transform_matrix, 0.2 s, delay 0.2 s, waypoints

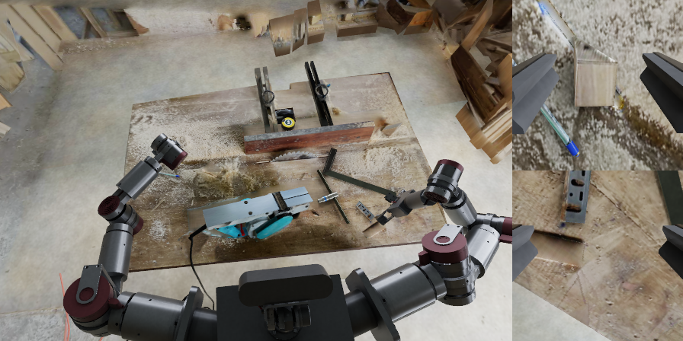R 308 -466 103, 27 -1 -96, 62 -77 18, 82. L 672 386 69, 43 18 -89, 60 -79 13, 61. Camera -88 44 1210, 49 -3 -87, -10 -99 -2
right matrix: 0.739 0.618 0.270 0.308 0.643 -0.766 -0.005 -0.466 0.204 0.177 -0.963 0.103; gripper: 0.082
left matrix: 0.674 0.601 0.430 0.672 0.589 -0.788 0.178 0.386 0.446 0.133 -0.885 0.069; gripper: 0.061

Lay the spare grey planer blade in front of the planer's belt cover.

right matrix: 0.739 0.618 0.269 0.308 0.643 -0.766 -0.005 -0.466 0.203 0.176 -0.963 0.103
left matrix: 0.675 0.601 0.428 0.672 0.592 -0.787 0.172 0.386 0.441 0.137 -0.887 0.073; gripper: 0.062
